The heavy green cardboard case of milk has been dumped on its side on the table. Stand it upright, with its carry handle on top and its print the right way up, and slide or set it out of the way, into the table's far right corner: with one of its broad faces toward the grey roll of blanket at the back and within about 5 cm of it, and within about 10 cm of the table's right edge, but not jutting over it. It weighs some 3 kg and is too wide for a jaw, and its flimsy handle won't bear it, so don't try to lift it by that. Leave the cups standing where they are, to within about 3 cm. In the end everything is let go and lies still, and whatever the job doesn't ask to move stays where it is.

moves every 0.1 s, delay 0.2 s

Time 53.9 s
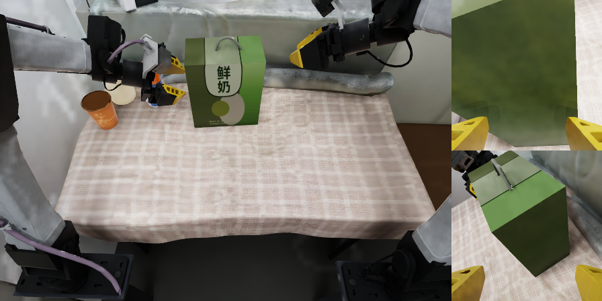C554 R535582375418550527545528585084 L470607377590538521507536407058

R534483486494524488500 L501522492525503508500
R535484484494524488500 L503525494520503506500
R535485483495524489500 L503531497515502505500
R526489489498518492500 L503524499508502503500
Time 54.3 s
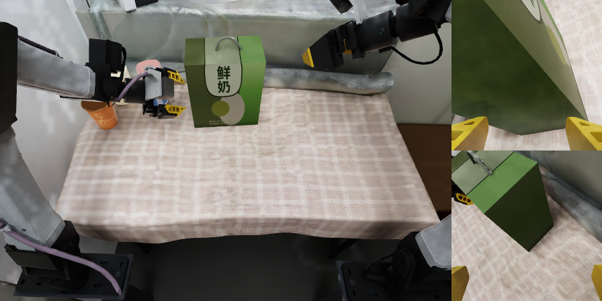C554 R544579370433563538566527570093 L470616375588538530502560420058

R527489487497518492500 L502525498
R530490483496520492500 L503517500
R536487478497523491500 L503510500
R538483476499525490500 L503508498
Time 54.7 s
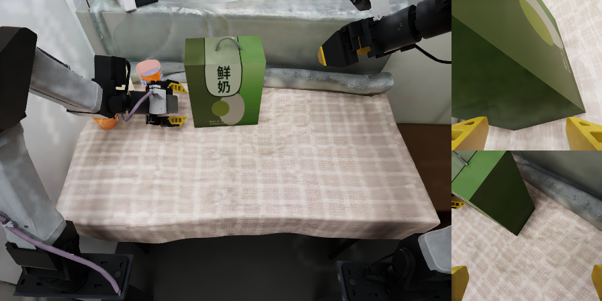C554 R552578365447572545580524556093 L470623376587538532500565424058

R539484473499526490500 L503503498
R540486472498526490500 L504502499
R539488473499525491500 L503502498
R535489476500523492500 L503502498
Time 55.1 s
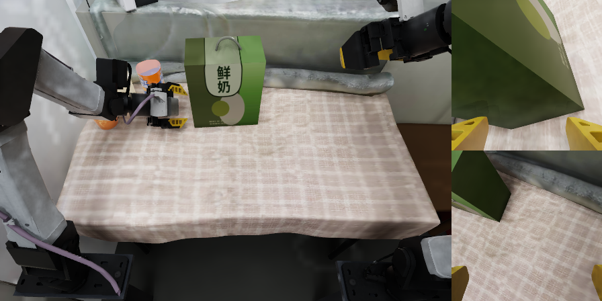C554 R562574356466578553592516535093 L469624376587538532500564423058

R530491479500520493500 L503502498
R520493487500514495500 L503502499
R517494489501512496500 L503502499
R516495488501511497500 L503502499
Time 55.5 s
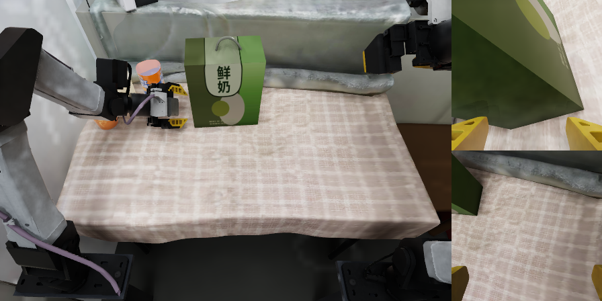C554 R570571350482581556598509517093 L470624376587538532500564424058

R515493487502510497500 L503501499
R514492488502509497500 L503501499
R512494490502508497500 L503500499
R511495491501507498500
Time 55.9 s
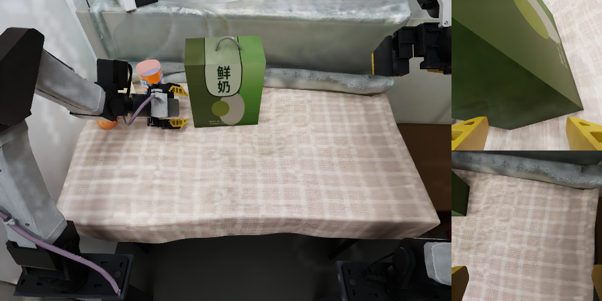C554 R574571347489581557599507509093 L470625376587538531499565424058

R510495491501507498500
R510494491502507498500
R509493491502506498500
R507494492502505498500
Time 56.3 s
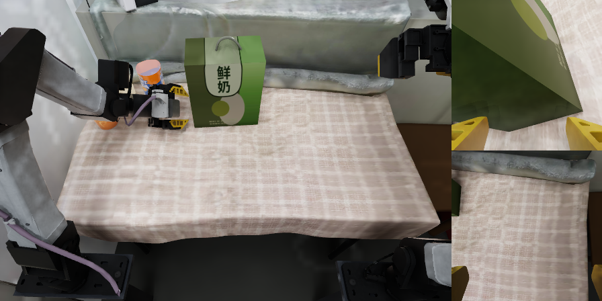C554 R576571345493582557600505504093 L470625376587538531499565424058

R506495495502504499500
R505495496502503499500
R504496497
R503496497
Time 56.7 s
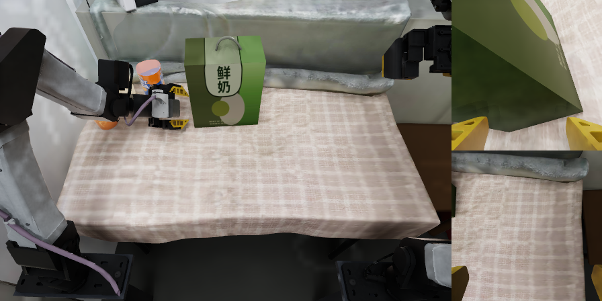C554 R577570344495582557600504502093 L470625376587538531499565424058

R503496497
R503495497
R503495497
R503495497
R503495497
R503495497
R503495497
R503496497
R502498498
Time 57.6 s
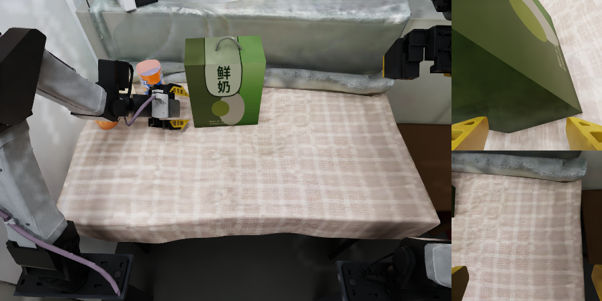C554 R577570344496581558600504501093 L470625375587538531499565424058

hold
hold
hold
L501501505501495500500
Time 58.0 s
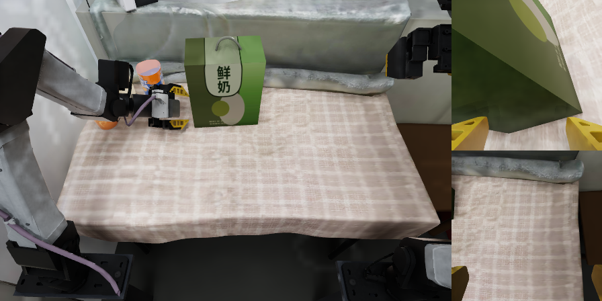C554 R578569344497581559600504500093 L470625375587538531499565424058

L503502510501490501500
L504506509497490501500
L502511509492492502500
L505509505493496501500
L510504502496499500500
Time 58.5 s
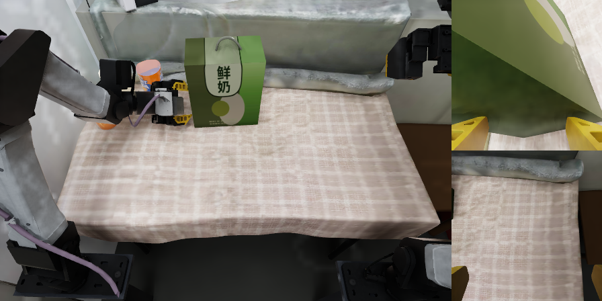C554 R578569343497581559600504500093 L472624378586536537502568427058

L517497497498503499500
L522495492498506497500
L527492487499509496500
L533490482499513495500
